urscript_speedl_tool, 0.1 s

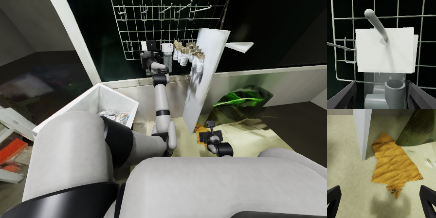R 311 605 356, 14 66 73, 98 -20 -1, 89. L -96 183 634, -36 -22 91, 93 0 37, 53. Base. Camera 918, 0 71 70, 100 0 0

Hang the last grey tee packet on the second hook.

speedl(in_tool([0.000, 0.000, 0.000, 0.00, 0.00, 0.00]), a=5) # right
rq_move(2) # right
speedl(in_tool([0.000, 0.000, 0.000, 0.00, 0.00, 0.00]), a=5) # left
rq_move(102) # left
set_base([0.000, 0.000, 0.00])
